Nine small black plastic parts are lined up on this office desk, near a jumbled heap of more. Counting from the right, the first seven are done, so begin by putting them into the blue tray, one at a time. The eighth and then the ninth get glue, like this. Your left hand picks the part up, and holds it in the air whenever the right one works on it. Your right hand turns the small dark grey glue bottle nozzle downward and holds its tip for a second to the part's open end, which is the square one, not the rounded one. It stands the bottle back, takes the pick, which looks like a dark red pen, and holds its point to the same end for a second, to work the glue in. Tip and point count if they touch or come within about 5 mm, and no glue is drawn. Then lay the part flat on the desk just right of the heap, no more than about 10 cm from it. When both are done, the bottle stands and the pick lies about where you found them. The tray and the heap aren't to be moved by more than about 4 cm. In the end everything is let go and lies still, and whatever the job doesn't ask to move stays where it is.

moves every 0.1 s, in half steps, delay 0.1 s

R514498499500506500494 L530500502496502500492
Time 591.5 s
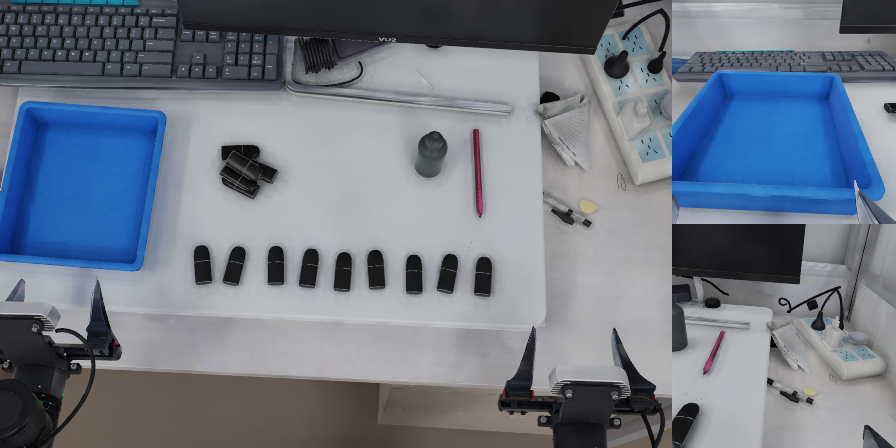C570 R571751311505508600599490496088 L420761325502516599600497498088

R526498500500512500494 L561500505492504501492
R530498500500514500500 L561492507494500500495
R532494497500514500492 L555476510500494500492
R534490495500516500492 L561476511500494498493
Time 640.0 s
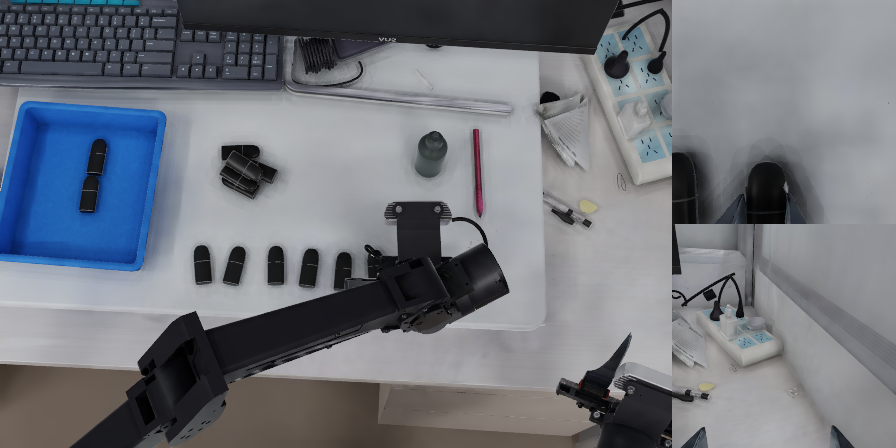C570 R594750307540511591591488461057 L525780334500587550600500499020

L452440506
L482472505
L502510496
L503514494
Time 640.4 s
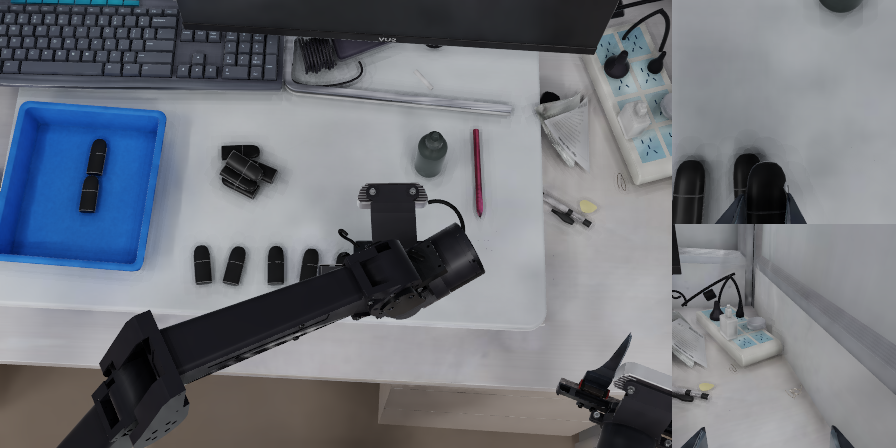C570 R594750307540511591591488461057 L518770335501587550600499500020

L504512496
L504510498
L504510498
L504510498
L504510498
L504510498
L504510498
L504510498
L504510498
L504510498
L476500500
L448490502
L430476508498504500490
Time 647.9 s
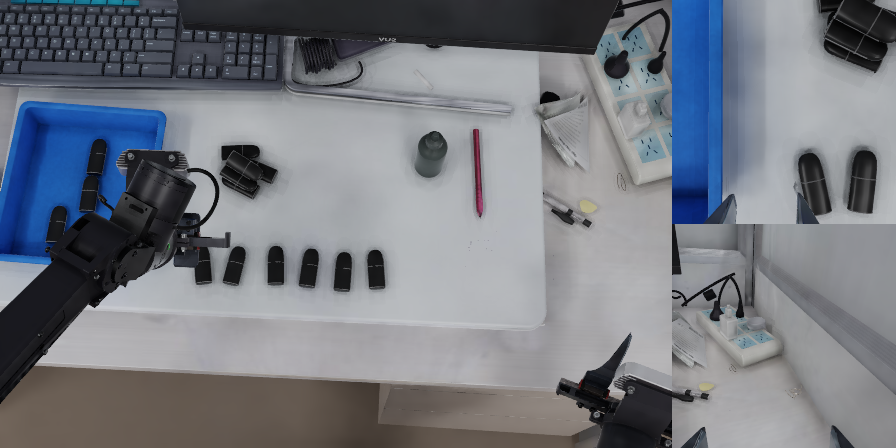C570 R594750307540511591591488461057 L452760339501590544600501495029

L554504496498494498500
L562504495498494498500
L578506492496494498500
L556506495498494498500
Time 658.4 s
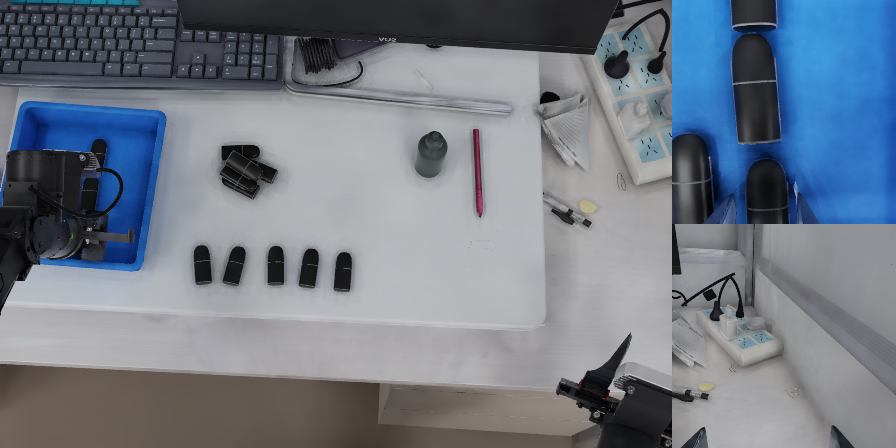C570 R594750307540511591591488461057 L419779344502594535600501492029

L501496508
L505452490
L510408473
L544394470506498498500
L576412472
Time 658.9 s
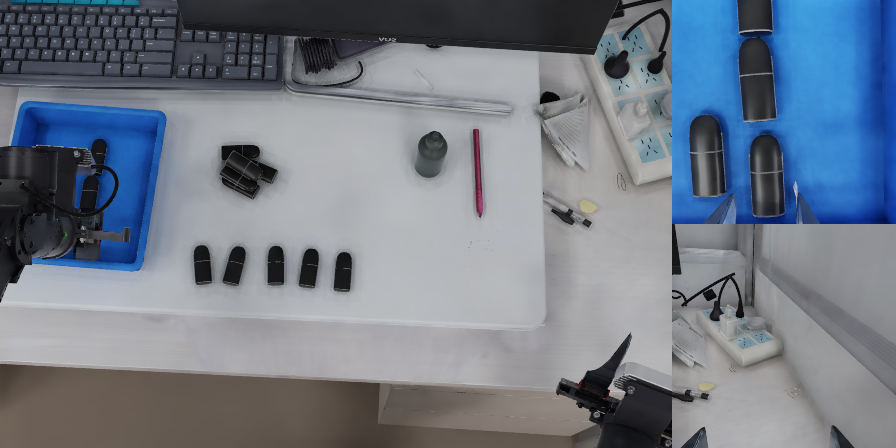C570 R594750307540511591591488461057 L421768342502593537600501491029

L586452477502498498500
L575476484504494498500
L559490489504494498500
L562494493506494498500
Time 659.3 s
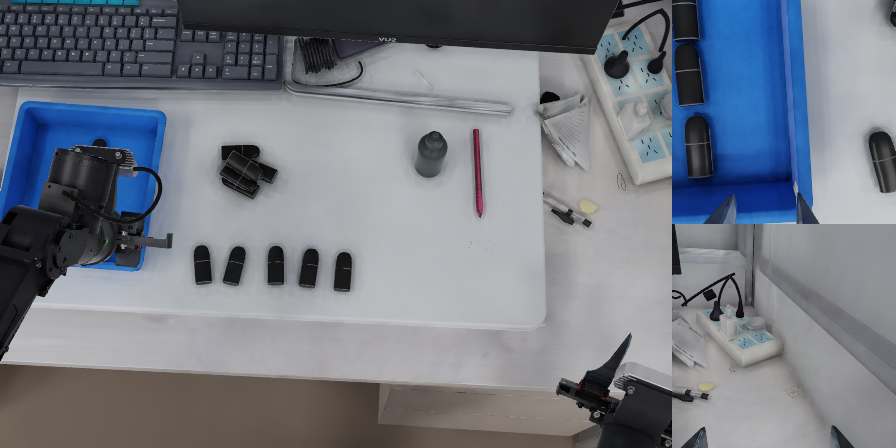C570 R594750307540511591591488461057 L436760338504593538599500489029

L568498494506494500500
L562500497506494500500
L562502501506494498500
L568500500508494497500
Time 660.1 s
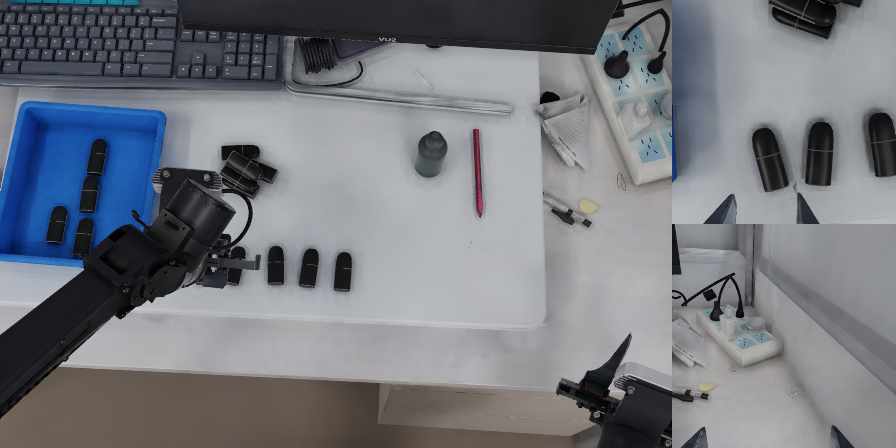C570 R594750307540511591591488461057 L461762333503591540599501489029

L566500501508494497500
L568502498508494497500
L566502499508496497500
L566500499508494497500
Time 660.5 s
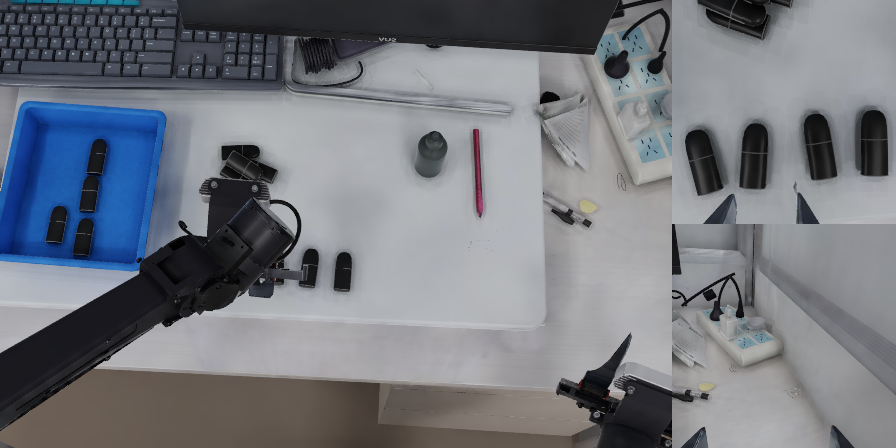C570 R594750307540511591591488461057 L474764331504590543599501489029

L570500498508494497500
L564500497506496498500
L562502497506496498500
L560502497506494500500
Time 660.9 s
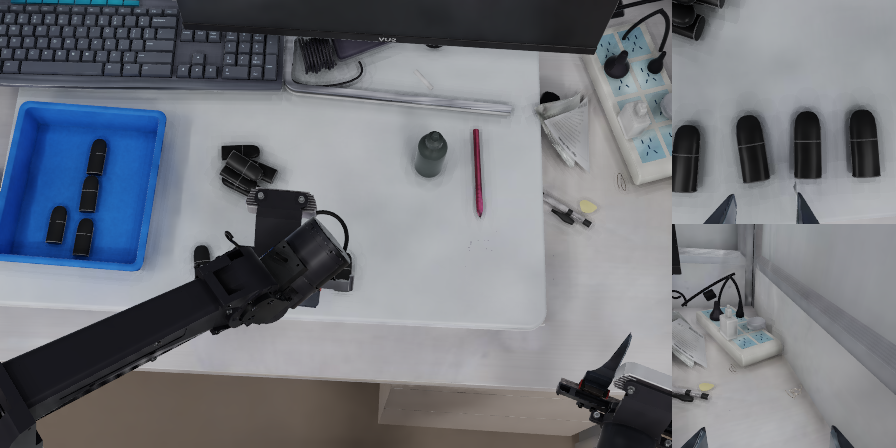C570 R594750307540511591591488461057 L487765330504589545599500490029

L558502495506496500500
L536500499504496500500
L528498502504494498500
L526498504504494500500
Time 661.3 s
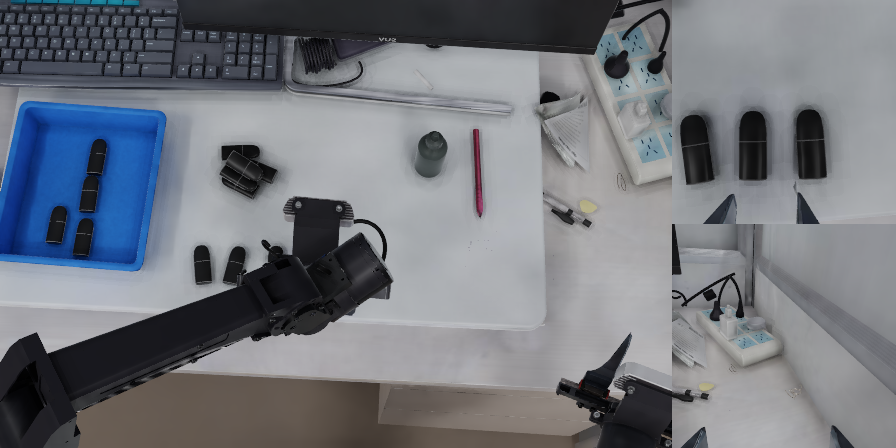C570 R594750307540511591591488461057 L496766328504589546600500490029

L528500502
L522500502
L516498503504498500500
L512498503
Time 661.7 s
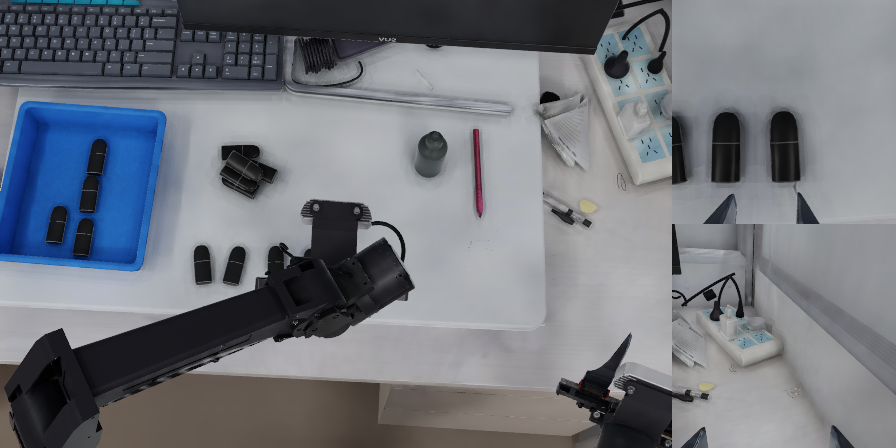C570 R594750307540511591591488461057 L501767328504588546600501491029

L508502505
L507506507
L507508509506496498500
L507506509506496498500
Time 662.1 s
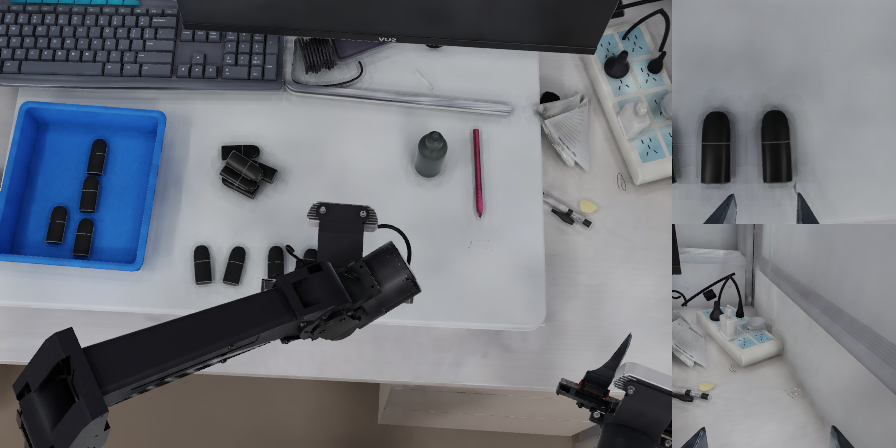C570 R594750307540511591591488461057 L503768328504588547600501491029

L505504508
L500500506
L500498506
L500498506
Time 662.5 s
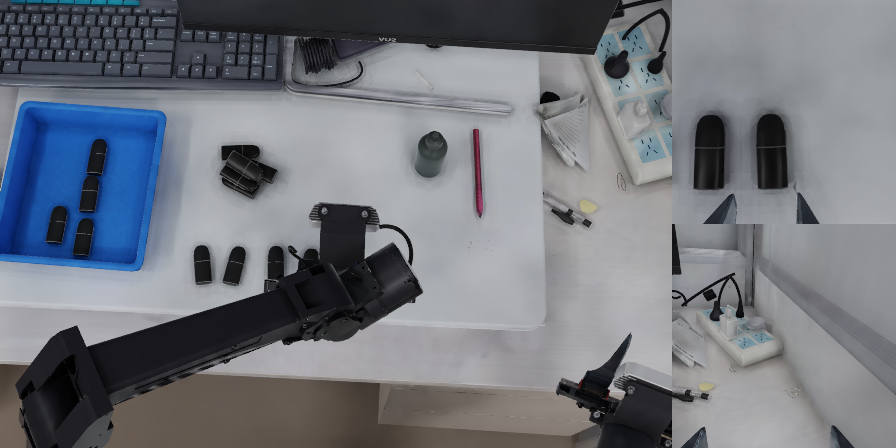C570 R594750307540511591591488461057 L503769328504588547600500491029

L500498506
L500498506
L500496506
L500498506
L500498504
L500498506
L500498506
L500498506
L500498506
L501520518502498500507
L502542528502498500507
L501556532502498500507
L503556532
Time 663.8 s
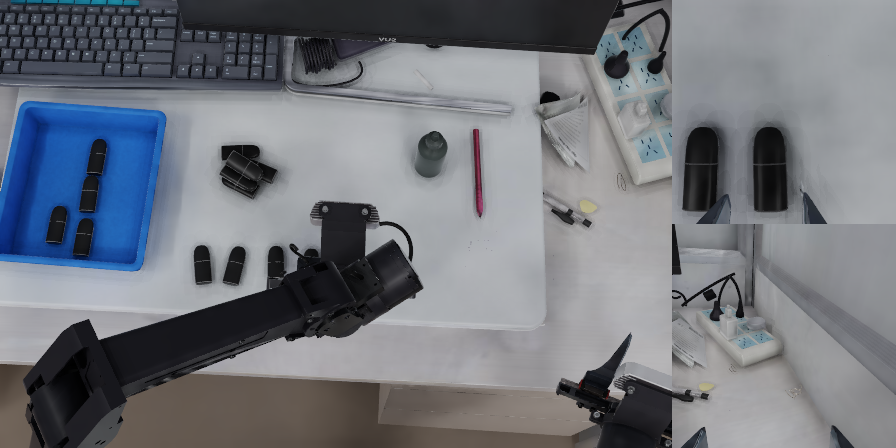C570 R594750307540511591591488461057 L503774331503588548600501493036

L508538521
L505526514
L504510506
L502502502
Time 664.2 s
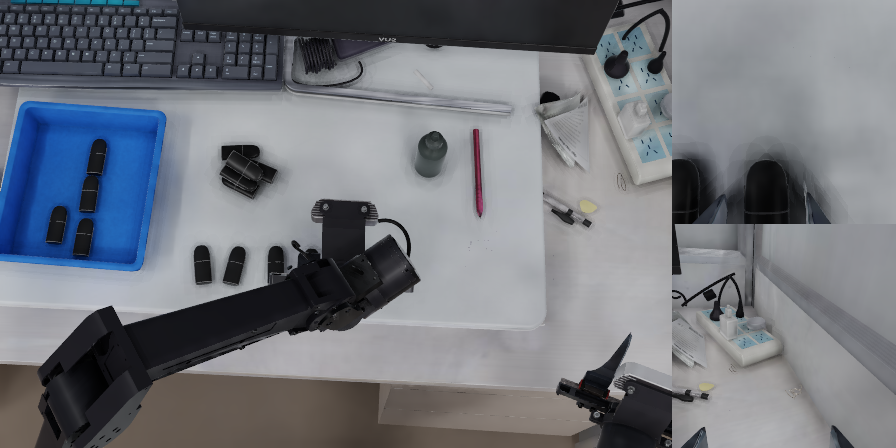C570 R594750307540511591591488461057 L504781334503587549600501493038

hold
L500500500
L500500500498502500471
L500500500498502500471
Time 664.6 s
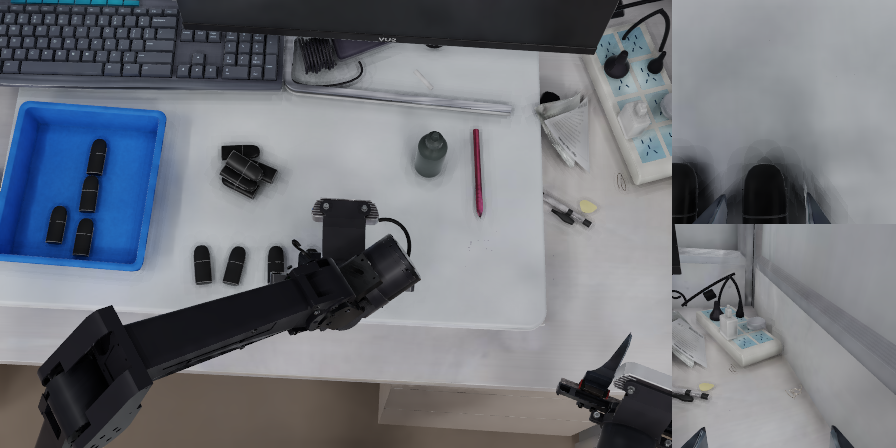C570 R594750307540511591591488461057 L504781335503587549600500493033

L500500498498502500483
L500500498498500498491
L500500498498500498490
L500500498498500498490
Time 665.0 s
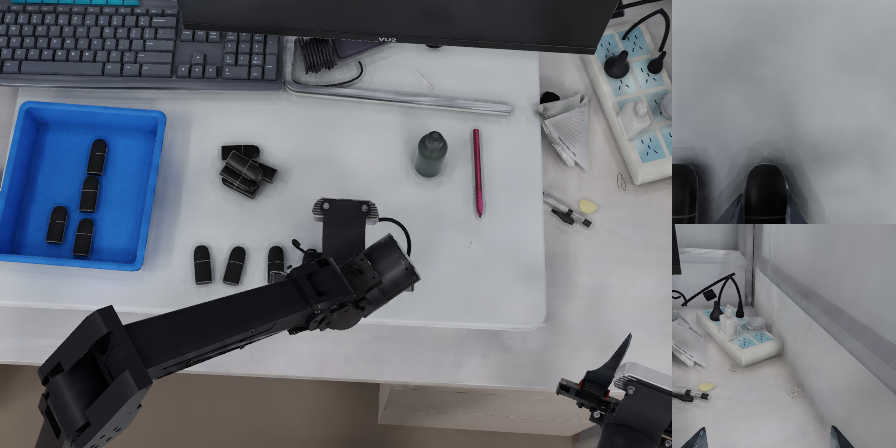C570 R594750307540511591591488461057 L504781335503587549600501493020

L473462510
L446424523
L456434522
L483468509
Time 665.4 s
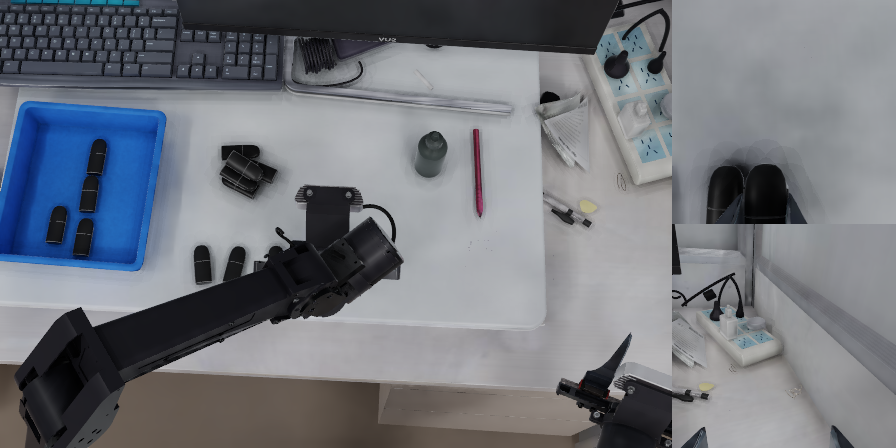C570 R594750307540511591591488461057 L498774337503587549600499494020

L502498494
L502500494
hold
hold
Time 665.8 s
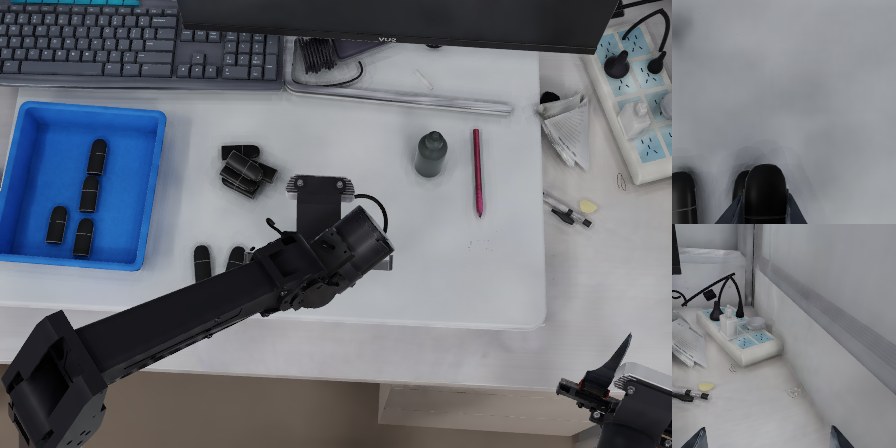C570 R594750307540511591591488461057 L497772338503587549600500494020

L477490510
L449480520
L440472529
L440468531
L440472527
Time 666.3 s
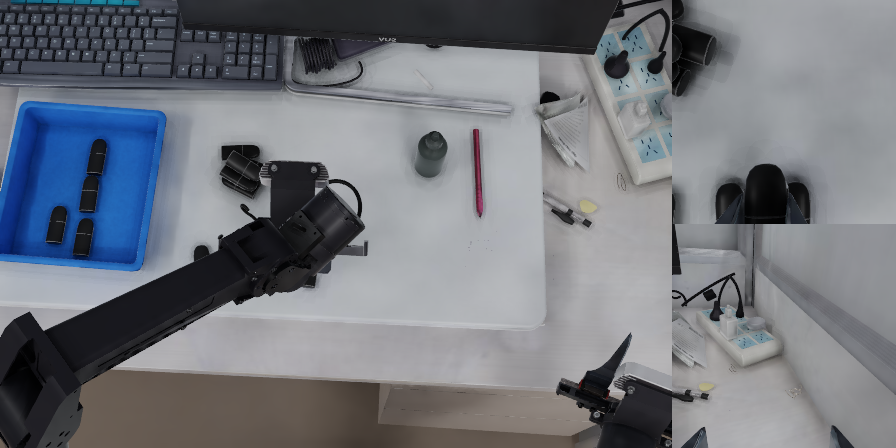C570 R594750307540511591591488461057 L488768342503587549600500494020

L442474525500504502490
L442476527
L438480527
L438482525
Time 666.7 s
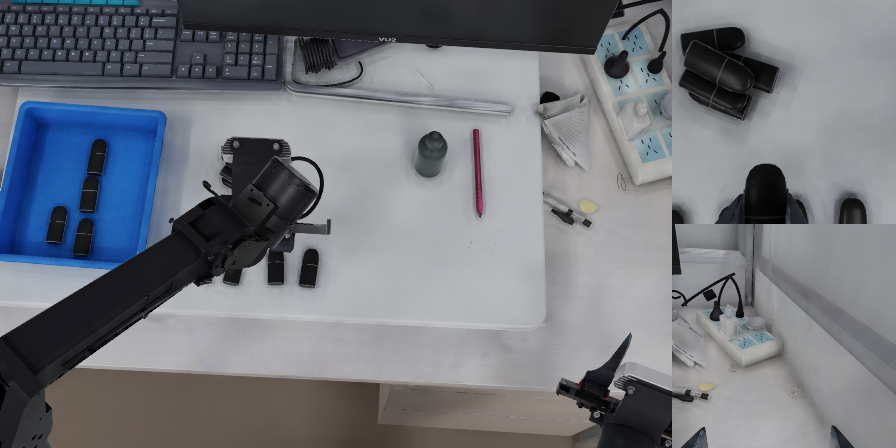C570 R594750307540511591591488461057 L477764347503587549600500493020

L438488527
L438496529
L440498531
L441496533
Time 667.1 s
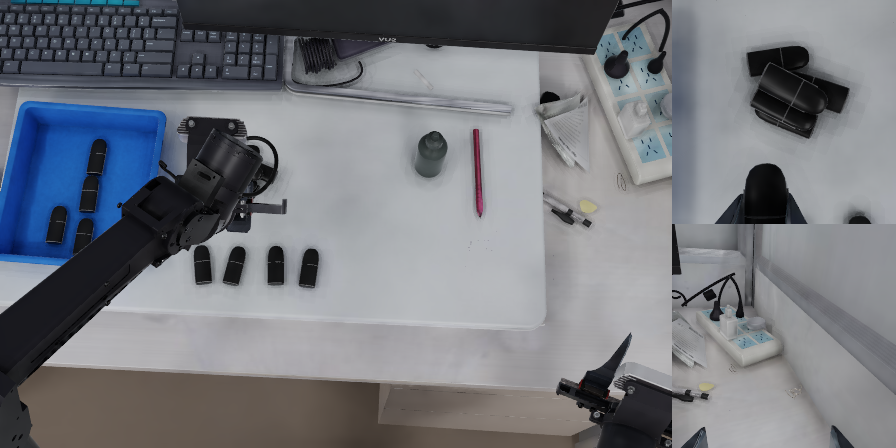C570 R594750307540511591591488461057 L464763352502588547600501494020

L441496533
L442498531
L441498533
L439496533
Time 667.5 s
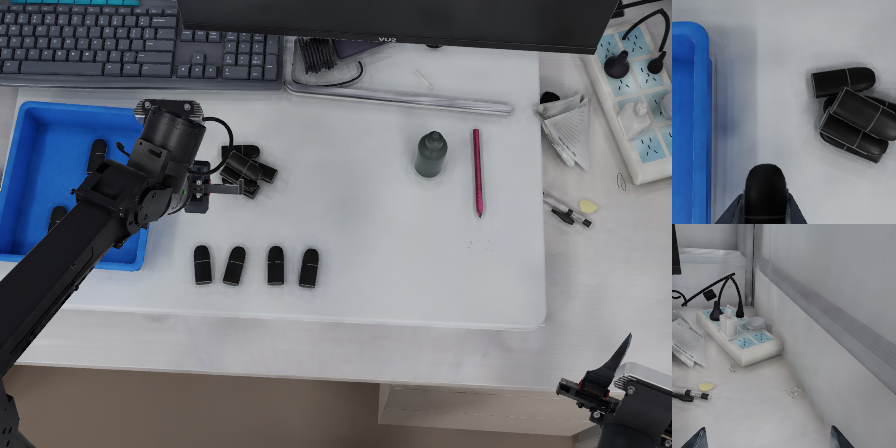C570 R594750307540511591591488461057 L452763358502588547600501494020

L441496533
L441498533
L441500537504504500490
L445500537
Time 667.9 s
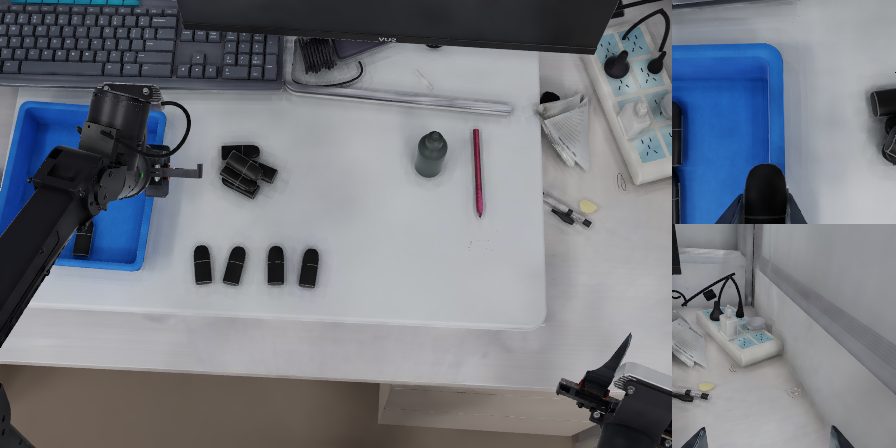C570 R594750307540511591591488461057 L439764363503588547600500494020

L459520537504504500504
L471542540504504498500
L481550536
L490548529502504498506
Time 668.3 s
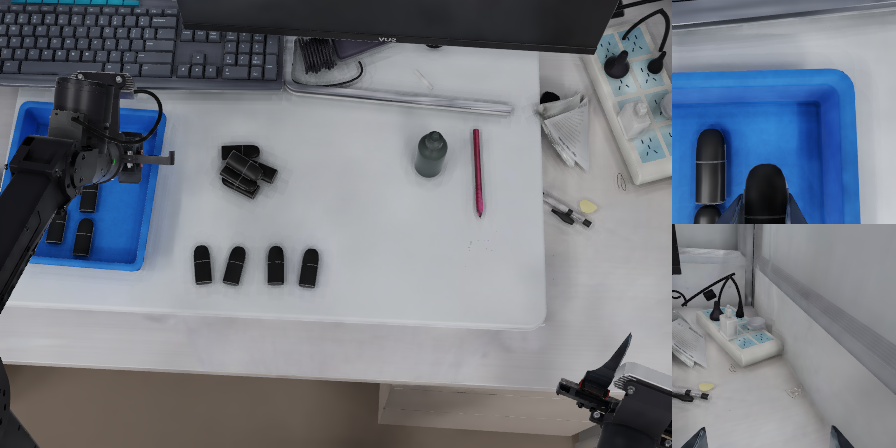C570 R594750307540511591591488461057 L431770369502588547600501493020

L500544526
L506534520
L505524514
L503508512504500498514
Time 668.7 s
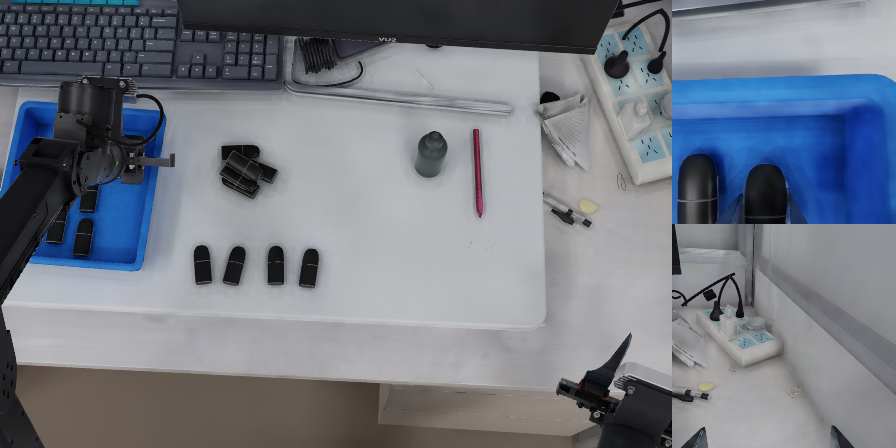C570 R594750307540511591591488461057 L430778372503588547600501493020

L503502508504500498509
L502498504502500498505
L502498504
L502498504
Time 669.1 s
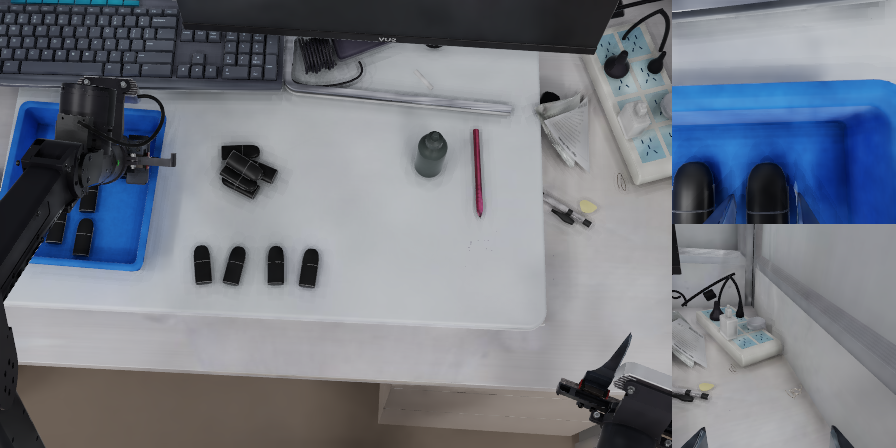C570 R594750307540511591591488461057 L430779373503588548600501493029

L502498504
L505454486
L507410467
L538392455
L564404449504502498500
L574450444
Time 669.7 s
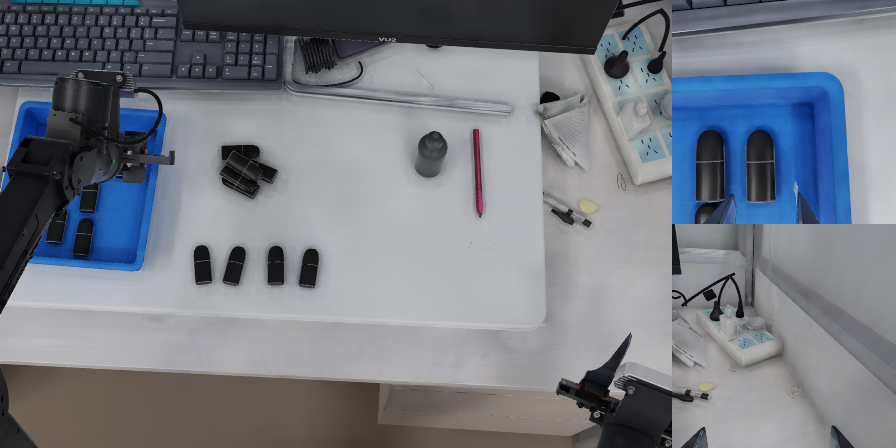C570 R594750307540511591591488461057 L434764367504587549600500491029

L566476450
L551490464
L551500464500498500500
L553504464
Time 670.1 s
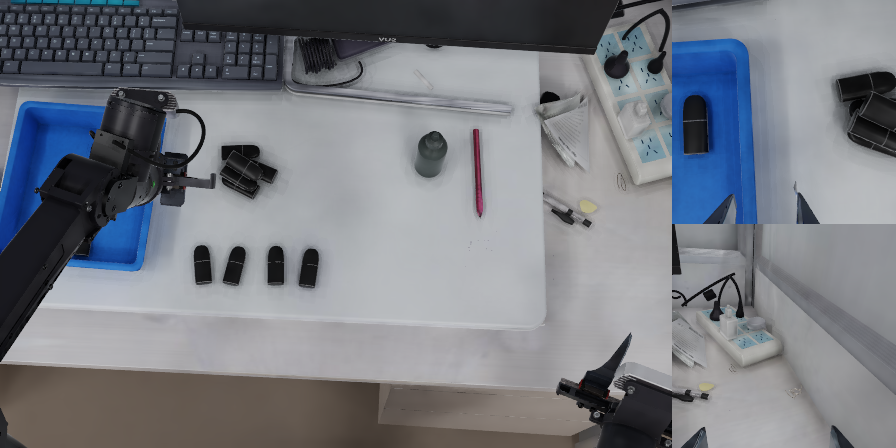C570 R594750307540511591591488461057 L447760358505588548599500489029

L551504466
L554504468502498498500
L555504465
L554504468
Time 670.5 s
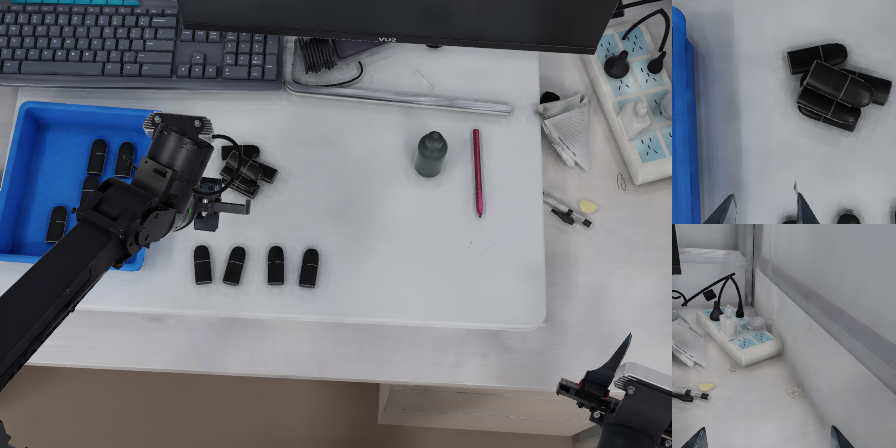C570 R594750307540511591591488461057 L458762351505588548599501488029

L554504469
L556504467502498498500
L552506468
L551510466
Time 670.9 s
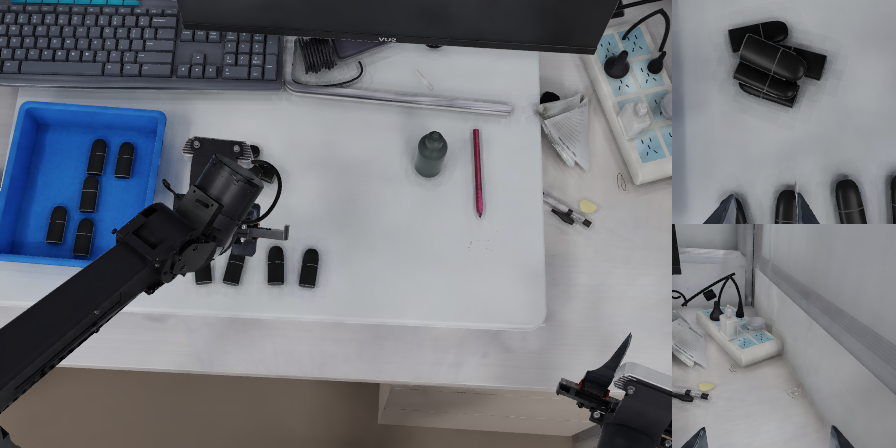C570 R594750307540511591591488461057 L469762344507587548599500487029

L555512465
L554510468
L552506470
L546502474502498500500
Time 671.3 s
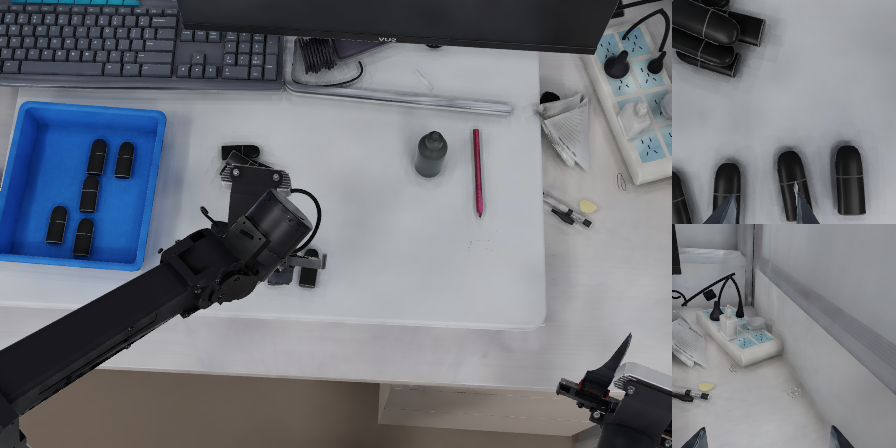C570 R594750307540511591591488461057 L479765337506588548599500486029

L544502474
L533502481
L525504488
L521506492
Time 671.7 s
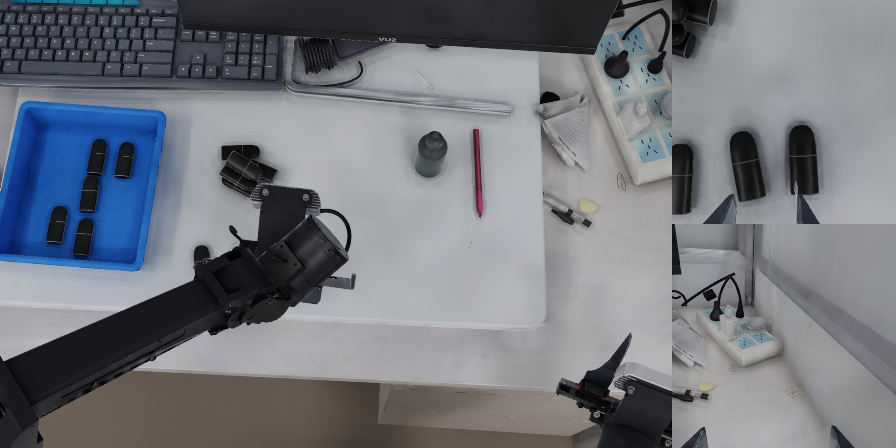C570 R594750307540511591591488461057 L487766332507588548599500486029

L518504495
L516504495
L514502497
L514502497
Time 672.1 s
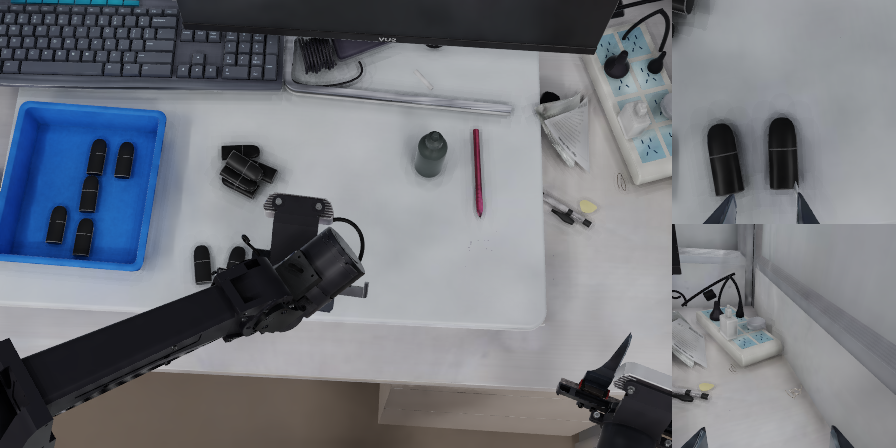C570 R594750307540511591591488461057 L491768330507588547599500486029

L510500499
L504504504
L500506506
L501504508
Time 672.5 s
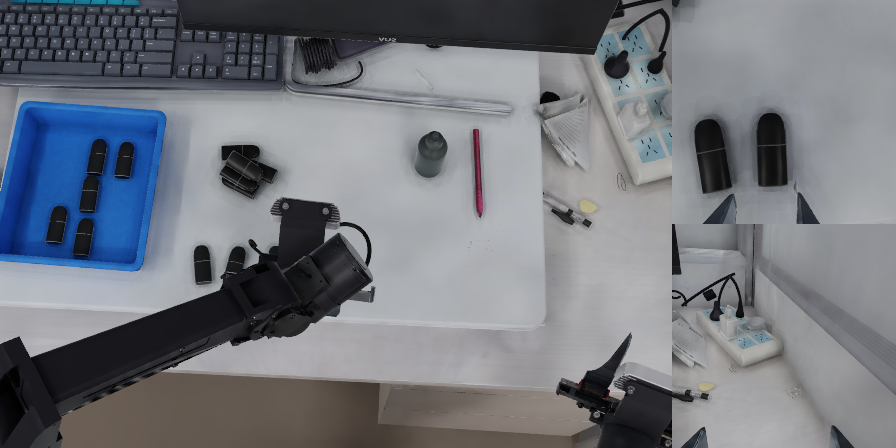C570 R594750307540511591591488461057 L492768329507588547599500486029

L498502506
L498500504
L498500504
L498500504
L498500504
L498500506
L498498506
hold
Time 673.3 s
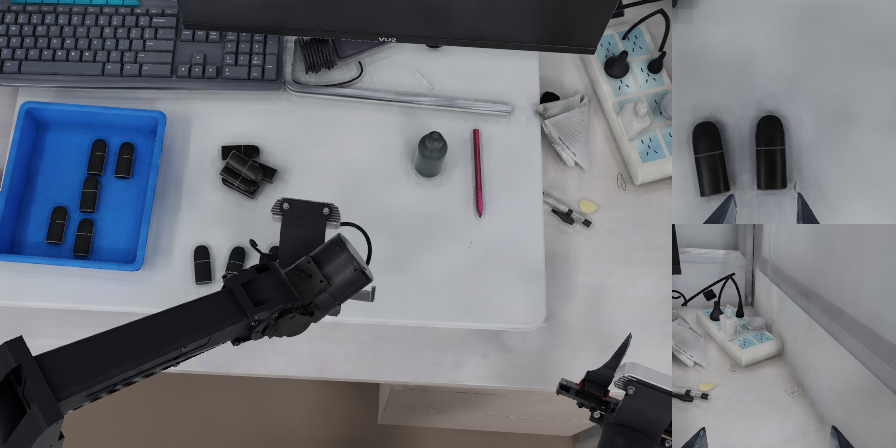C570 R594750307540511591591488461057 L492769329506588548599500486029

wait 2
L501522514502498500506
L504544526500498500506
L505558532500500500507
L507556532
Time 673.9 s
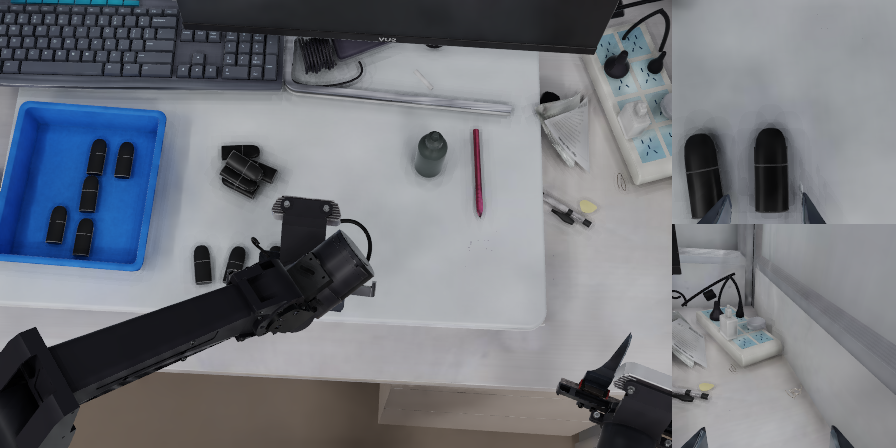C570 R594750307540511591591488461057 L492774332505587548599501488035

L510540519
L509528507
L506512502
L504504500
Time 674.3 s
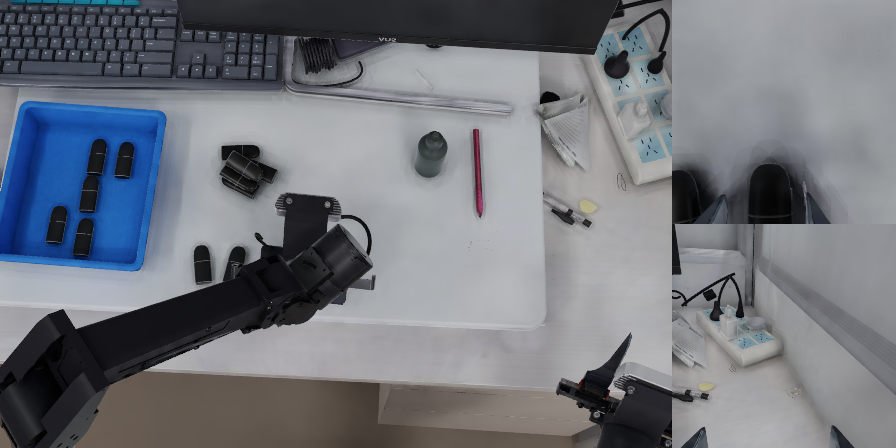C570 R594750307540511591591488461057 L493781336505587549599501488038

L504502498
L502500496
L504500496498502500472
L502500496498502500472
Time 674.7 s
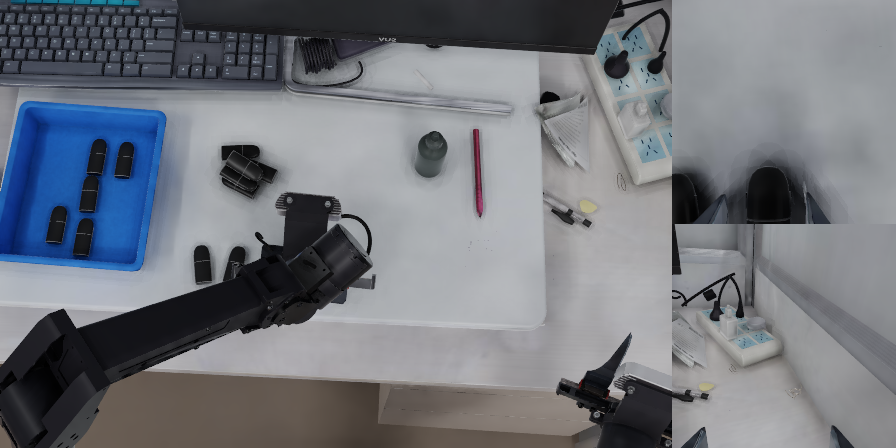C570 R594750307540511591591488461057 L493781336505587549599500488033

L502500496498502498482
L504502496498502498490
L504502496498502498491
L504500496498502498491
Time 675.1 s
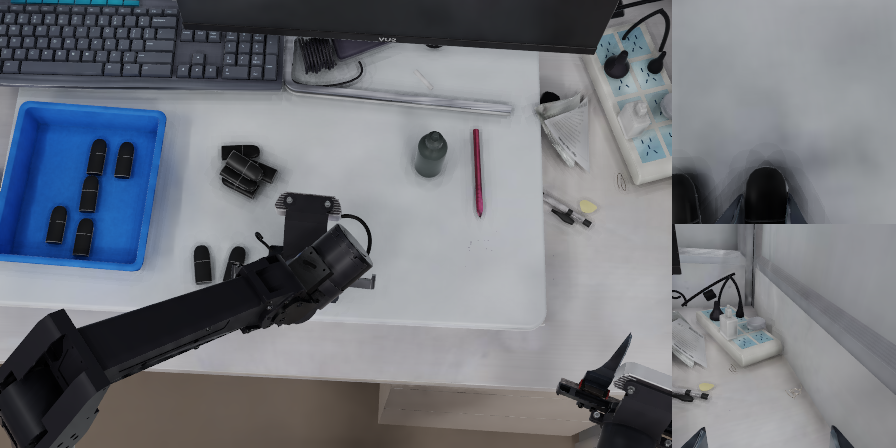C570 R594750307540511591591488461057 L493781336505587549599501488020

L474462504
L445424513
L453434512
L482472501
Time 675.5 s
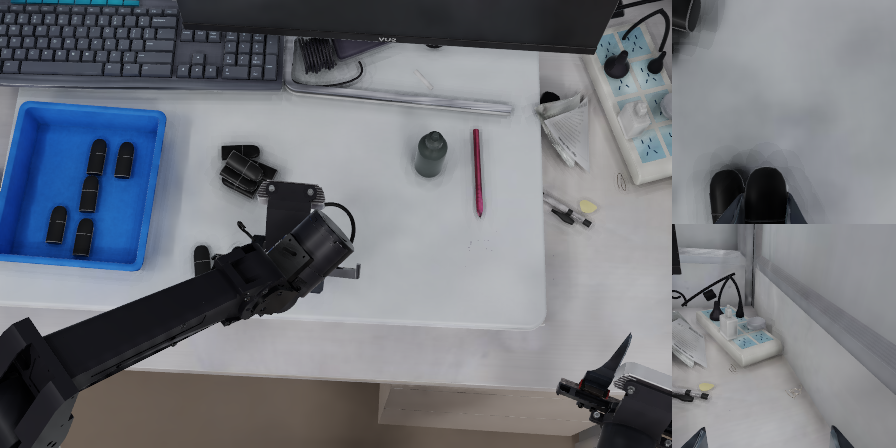C570 R594750307540511591591488461057 L487773338506587550599500489020

L501502492
L503502492
L503502494
L503502494
L503502494
L503502494
L503502494
L502502496
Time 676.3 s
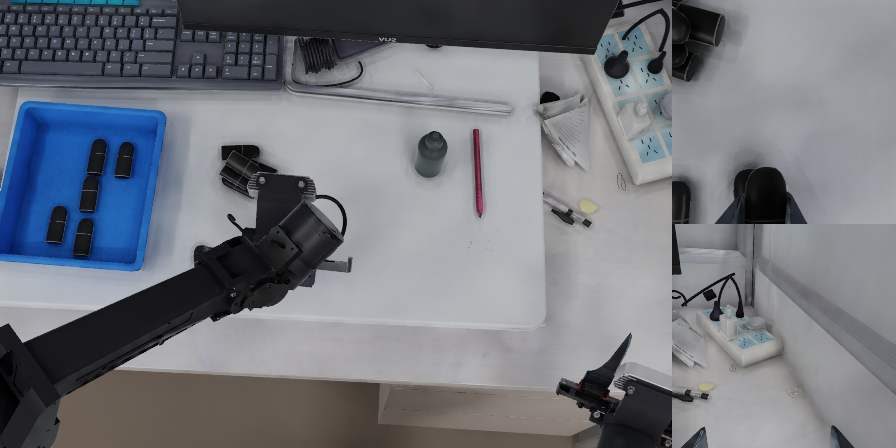C570 R594750307540511591591488461057 L486771338506587549599500488020

hold
hold
hold
L473490508500498500490
L445480517
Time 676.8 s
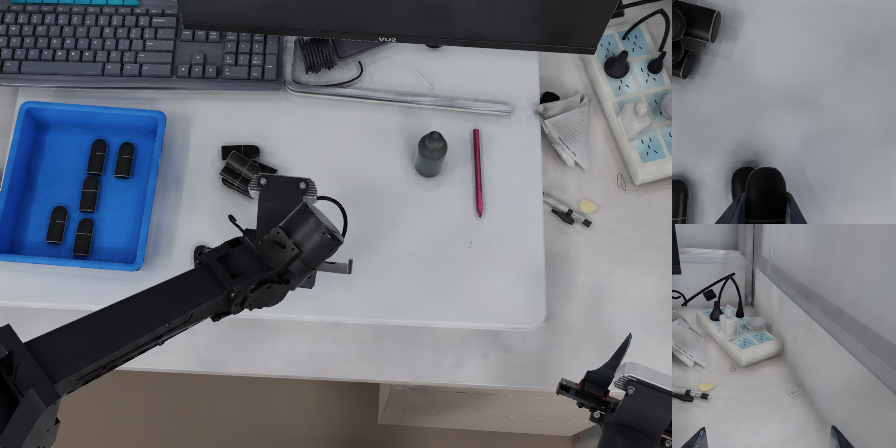C570 R594750307540511591591488461057 L485771338506587548599500488020

L434472522
L435470519
L435472517500500502490
L437474517
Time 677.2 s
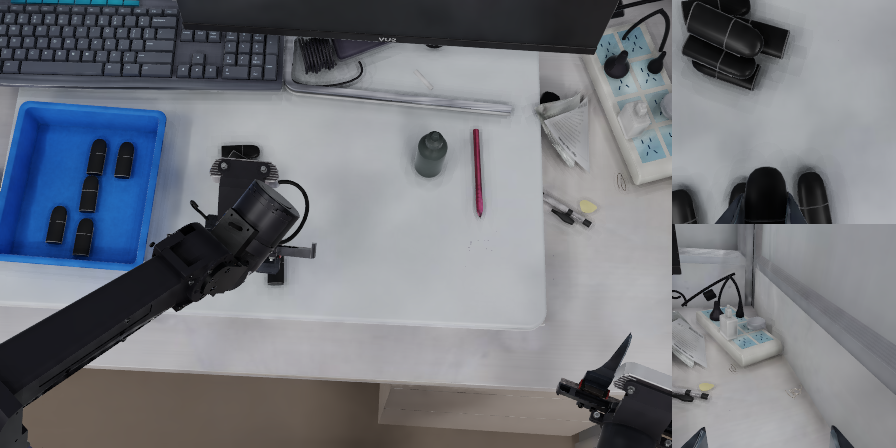C570 R594750307540511591591488461057 L473767341506587549599500489020

L435478519
L431482518
L435484519
L435490519
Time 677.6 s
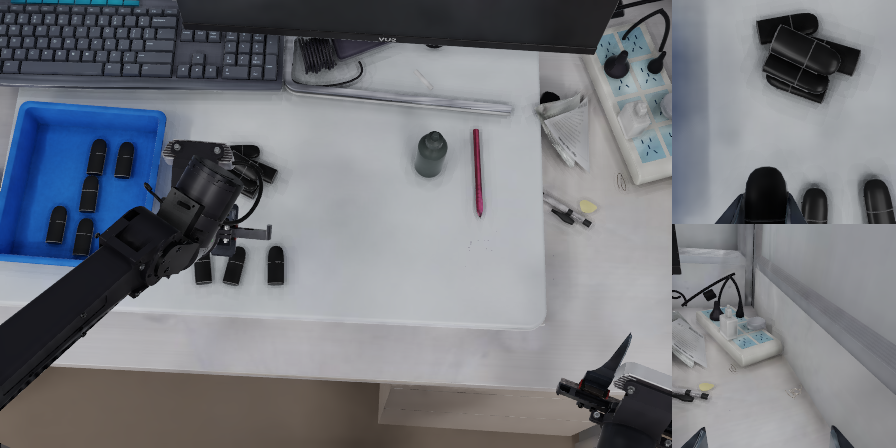C570 R594750307540511591591488461057 L460763345504587549600500491020

L433498520500500500490
L436500521
L436498525
L434498526
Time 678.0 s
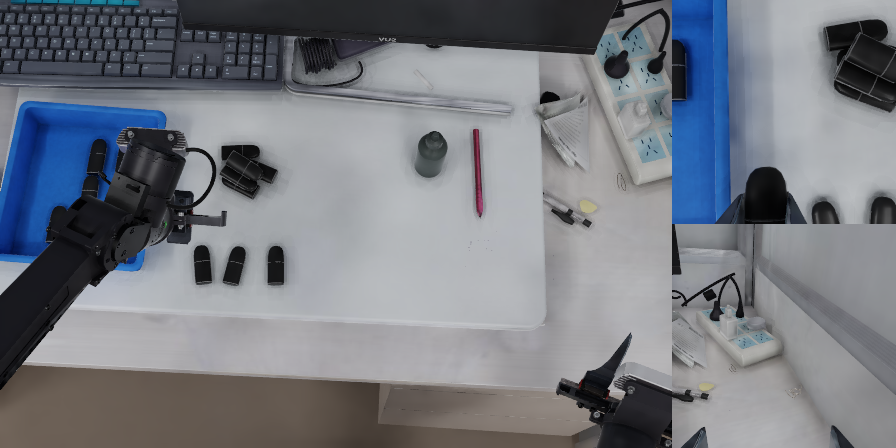C570 R594750307540511591591488461057 L448763348503588547600501492020

L438498523
L442508527
L442518531504502498490
L444524531
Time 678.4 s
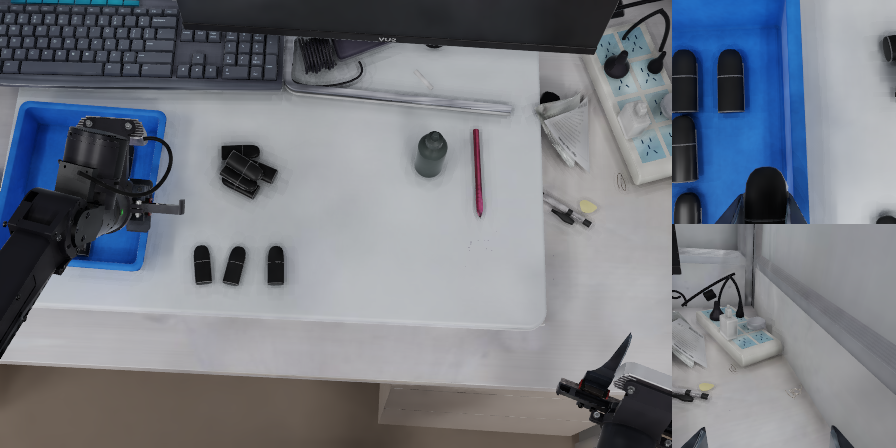C570 R594750307540511591591488461057 L435765352504588548600500492020

L468540529502500500505
L490554531
L502552526
L504540522
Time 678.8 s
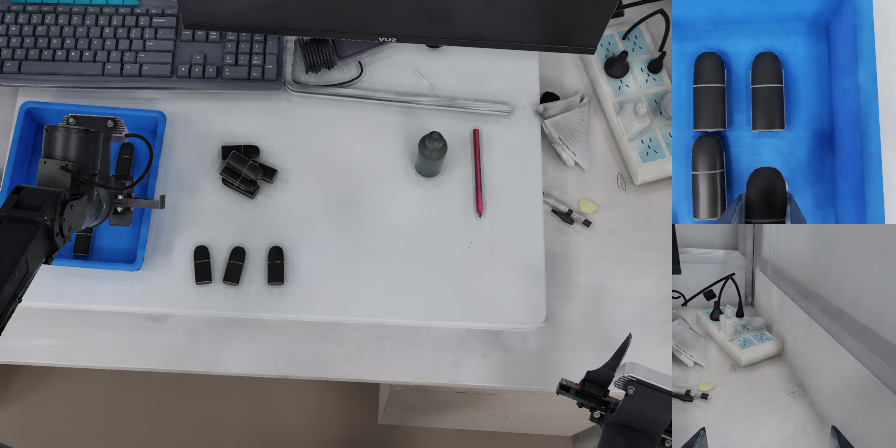C570 R594750307540511591591488461057 L429774356503588547600501493020

L502522520506500498507
L501514516
L501506510504500500514
L501500508504500500509
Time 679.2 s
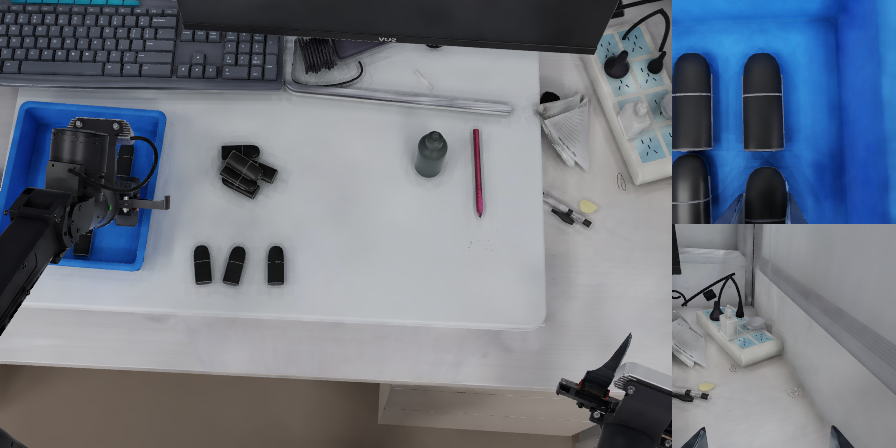C570 R594750307540511591591488461057 L429778358503588548600500492022

L500498506502500500505
L500498506
L500498504
L500498504
L505452488
L507406467
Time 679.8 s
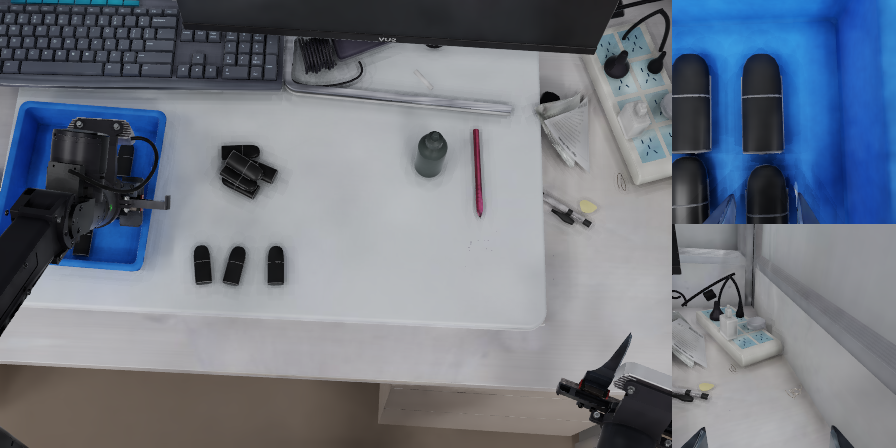C570 R594750307540511591591488461057 L429778358503588547600500492030

L543390456500498498500
L572410454496494498500
L582458453490492499500
L569484460492490501500
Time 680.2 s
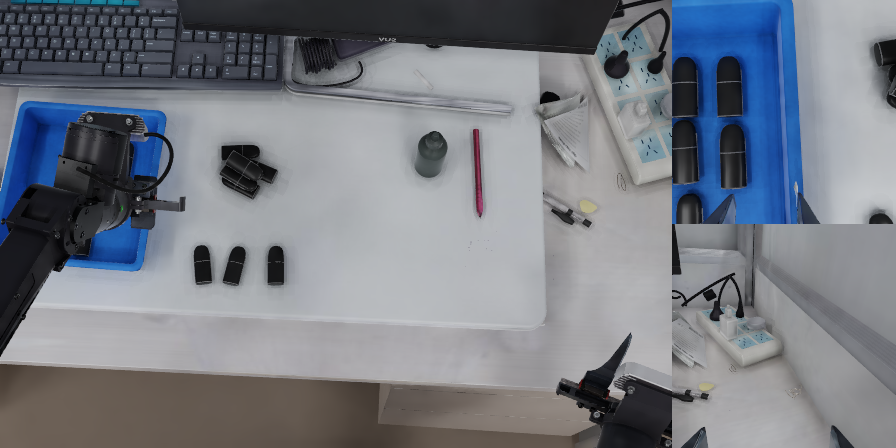C570 R594750307540511591591488461057 L440761351505588547600500491030

L554496469494490500500
L558502473496490500500
L562506475496490500500
L558508477496492498500
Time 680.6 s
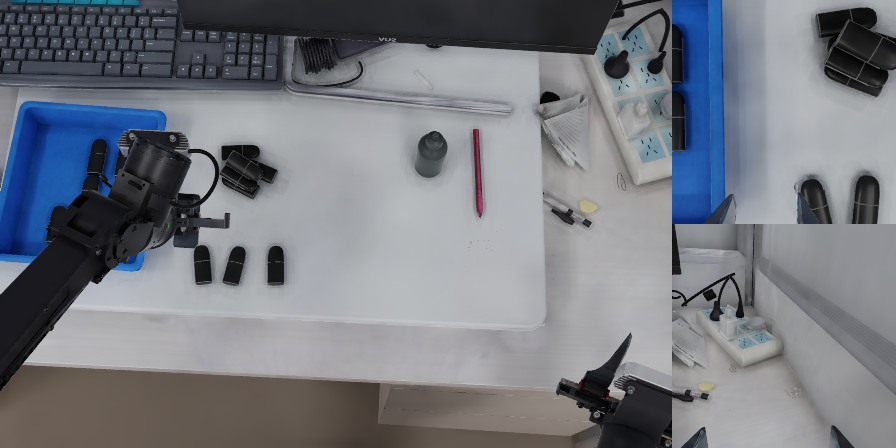C570 R594750307540511591591488461057 L452761344503590543600500494030

L558508477496490498500
L560508475496490500500
L560506477498492500500
L558506477498492500500
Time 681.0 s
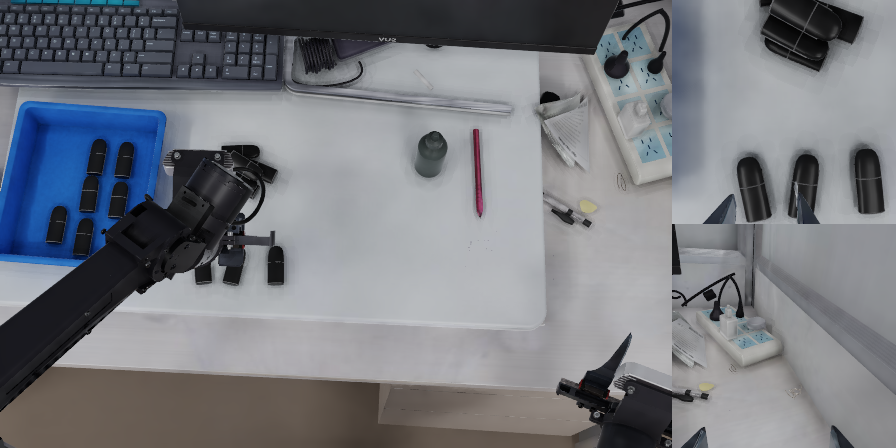C570 R594750307540511591591488461057 L464763338502592540600500496030

L555506479498490500500
L551506480498492500500
L533504487498492500500
L525504492500492500500
